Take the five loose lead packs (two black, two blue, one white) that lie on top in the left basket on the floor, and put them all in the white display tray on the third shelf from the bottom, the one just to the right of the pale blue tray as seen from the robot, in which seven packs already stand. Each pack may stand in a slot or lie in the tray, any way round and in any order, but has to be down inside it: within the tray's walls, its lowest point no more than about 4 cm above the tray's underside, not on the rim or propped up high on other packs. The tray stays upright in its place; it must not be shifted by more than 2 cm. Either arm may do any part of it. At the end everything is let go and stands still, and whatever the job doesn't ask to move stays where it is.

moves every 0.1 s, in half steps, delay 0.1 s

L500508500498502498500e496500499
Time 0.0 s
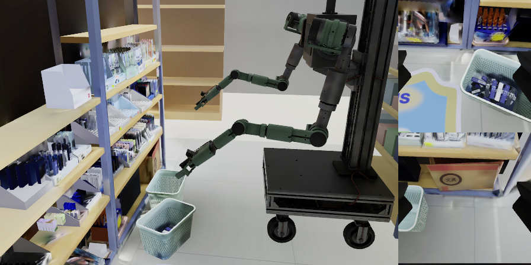C520 R495659802426567507511501599077e634617791 L477670590425565514514496599077e617619565 E500548

L503540494495504493500e487498496
R501498504 L506572487490508485500e477496493
L511600478485512480500e464496491
L516618470485516476500e456492490
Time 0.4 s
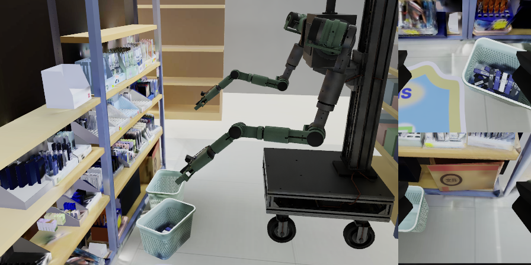C520 R495659802426567507510501599077e634617791 L478681589431571514519500598076e613619564 E500548

L525628460484518472500e450490487
L534630451484516470500e444488485
L543630442486516470500e442484486
L552620436488516469500e440482486
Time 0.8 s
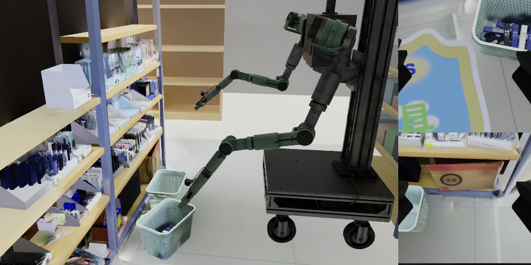C520 R495659802426567507510501599077e634617791 L485709581449585512534507594076e602617562 E500548

L560606433490514469500e440480486
L564592433492512469500e442478488
L564574437494508473500e446478489
L559556447497506478500e456480490
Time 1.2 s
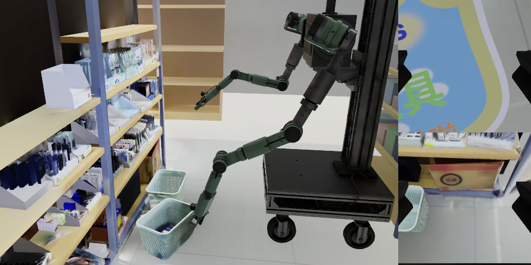C520 R495659802426567507510501599077e634617791 L497731567471595509546505589076e590613560 E500548

L555544456497506480500e464482491
L540528468500504486500e471486494
L524514481501500492500e487492494
L513506490e495496497
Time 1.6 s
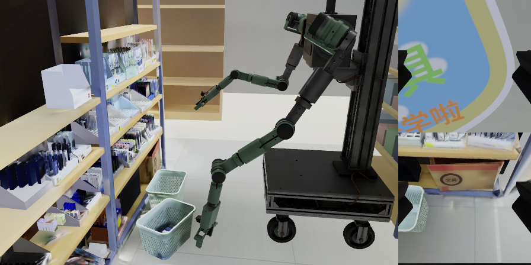C520 R495659802426567507510501599077e634617791 L507739560484598509550500586076e583610558 E500548

L505502495
L505502495
L505502495
L506502497
L505502495
L504502497
hold
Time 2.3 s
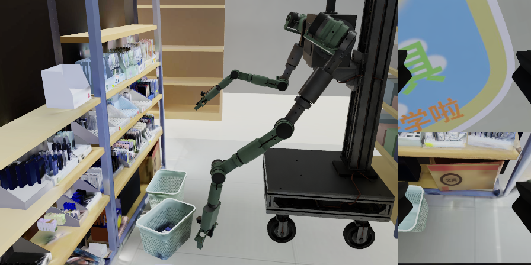C520 R495659802426567507510501599077e634617791 L507740559485598509550500587076e582609558 E500548

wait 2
B503496500
B506492500
B509488500
B511486500
